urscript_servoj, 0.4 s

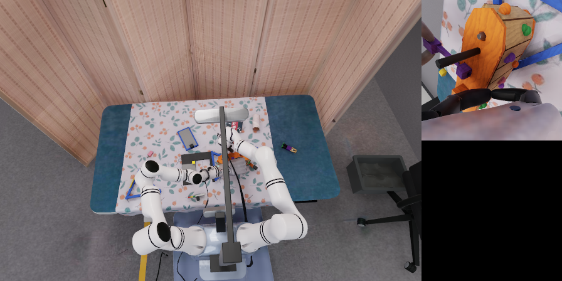R joints 92 -98 40 -39 77 58 184, 466 -103 100, -48 -41 -78, 69 38 -62, 0, tips -5 102 108, -21 104 142, -26 82 95, -39 82 75, -56 86 66. L joints -78 -94 -23 -89 44 18 86, 350 -111 115, 0 -1 -100, 10 -99 1, 15, tips 14 96 111, 38 118 138, 39 81 90, 54 82 79, 65 87 60. Camera -110 31 1359, 46 -1 -89, -7 -100 -2
servoj([1.6112, -1.7069, 0.6902, -0.6763, 1.3480, 1.0109, 3.2181]) # right
rq_move(255) # right
set_thumb([-0.005, 0.102, 0.108]) # right
set_index([-0.021, 0.104, 0.142]) # right
set_middle([-0.026, 0.082, 0.095]) # right
set_ring([-0.039, 0.082, 0.075]) # right
set_little([-0.056, 0.086, 0.066]) # right
servoj([-1.3606, -1.6414, -0.4045, -1.5541, 0.7732, 0.3139, 1.5093]) # left
rq_move(218) # left
set_thumb([0.014, 0.096, 0.111]) # left
set_index([0.038, 0.118, 0.138]) # left
set_middle([0.039, 0.081, 0.090]) # left
set_ring([0.054, 0.082, 0.079]) # left
set_little([0.065, 0.087, 0.060]) # left

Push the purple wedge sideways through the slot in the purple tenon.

servoj([1.6186, -1.7158, 0.6945, -0.6488, 1.3593, 1.0261, 3.2104]) # right
servoj([-1.3428, -1.6493, -0.4276, -1.5329, 0.8053, 0.2760, 1.5024]) # left
rq_move(255) # left
